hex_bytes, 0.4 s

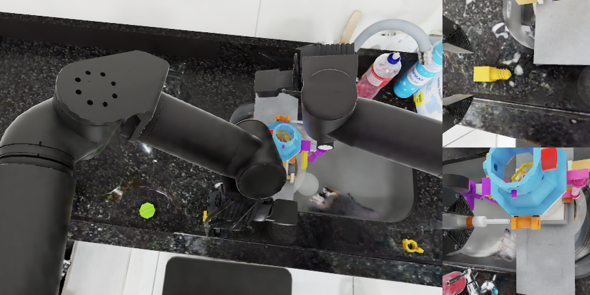R 234 721 295, 26 97 -4, 12 1 99, 13. L -23 807 91, -26 96 3, -8 2 -100, 58. Camera 884, 0 95 31, 100 0 0

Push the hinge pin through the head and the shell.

7F98217EB7F68207E5FFF8008008008008008006E3
